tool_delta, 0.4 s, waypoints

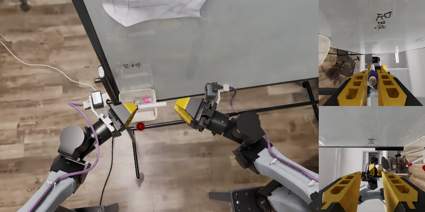R 56 742 225, -91 -4 42, -3 100 3, 39. L -75 757 221, 78 4 63, 6 -100 -2, 14. Camera 1914, 0 96 29, 100 0 0

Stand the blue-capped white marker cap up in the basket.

R507501444490506502501 L496489500517495519486
